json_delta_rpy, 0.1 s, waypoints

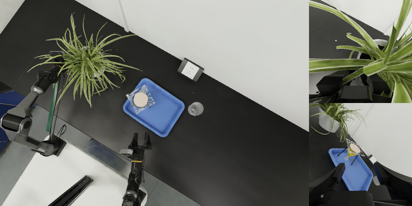R 354 -141 180, 88 43 -20, 44 -58 69, 67. L 515 432 121, 70 16 -69, 40 -89 21, 11. Camera 441 -170 1126, 10 6 -99, 52 -85 0

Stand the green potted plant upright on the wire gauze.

{"right": {"position": {"x": -25.2, "y": -34.0, "z": 4.4}, "rotation": {"roll": 20.2, "pitch": 13.4, "yaw": -7.7}, "grip": 0.88}, "left": {"rotation": {"roll": 0.2, "pitch": 0.0, "yaw": -0.2}, "grip": 0.00}}
